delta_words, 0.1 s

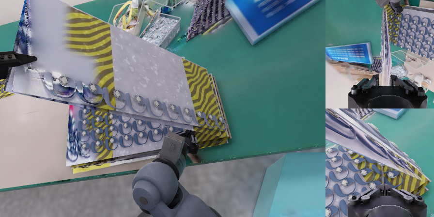R -44 688 237, 25 71 65, 90 7 -42, 3. L -286 250 223, 46 68 57, -78 62 -11, 23. Camera 763, -19 89 42, 98 21 0

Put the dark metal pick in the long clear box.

R left 4 up 7 near 5 tipaway 1 ccw 5 close 3 L right 0 tipaway 0 close 23
